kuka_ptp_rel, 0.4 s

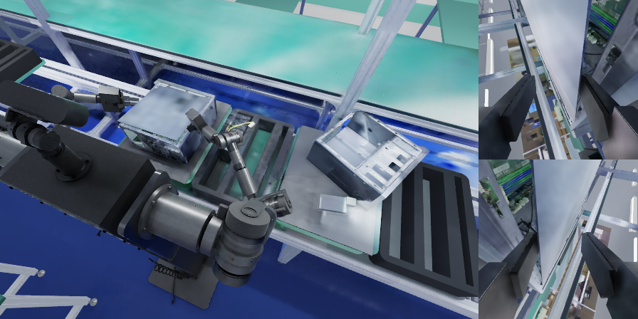R joints 136 -83 -131 -87 49 50 -116, 515 65 304, 51 77 -37, 1 43 90, 34. L joints -98 -78 69 -112 -76 88 155, 510 382 301, 52 -80 -31, 0 36 -93, 34. Camera -98 -430 1130, 49 19 -85, 37 -93 0

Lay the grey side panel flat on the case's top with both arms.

R: PTP_REL {A1 -0.56, A2 5.35, A3 1.34, A4 -3.51, A5 4.64, A6 0.60, A7 -1.46}
R: GRIP(50.0)
L: PTP_REL {A1 -0.02, A2 4.79, A3 -1.91, A4 3.73, A5 -4.78, A6 -0.06, A7 1.77}
L: GRIP(50.3)
